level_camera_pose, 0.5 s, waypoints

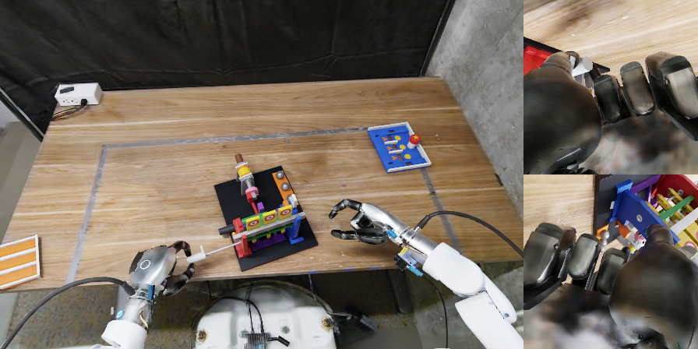R 179 754 353, -91 42 -3, -5 -16 -99, 36, tips -20 -142 240, -19 -188 241, 3 -143 142, 23 -147 143, 40 -148 124. L -175 801 280, 37 86 36, -39 -20 90, 14, tips -40 155 229, -41 178 229, -19 151 138, 1 153 133, 18 163 120. Camera 875, 0 83 55, 100 0 0
R545688338409542497495484401036t500500500i500500500m500500500r500500500l500500500 L456700320537586536461480590014t500500500i500500500m500500500r500500500l500500500

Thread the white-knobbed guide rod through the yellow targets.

R545688338409542497495484401038t500499500 L460700322537586536460480590000
